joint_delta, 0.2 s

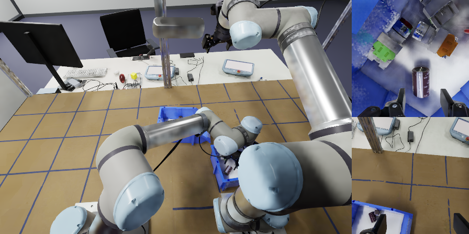R joints 90 -92 73 -101 -90 -6, 579 -243 547, 50 0 -87, 9 -99 5, 88. L joints -150 -128 -72 -75 89 -15, 233 -307 101, -6 6 -100, -70 -71 0, 48. Camera -125 -33 915, 66 -1 -75, -5 -100 -3

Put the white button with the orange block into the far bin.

R500500500500500500501 L500503503495500499501
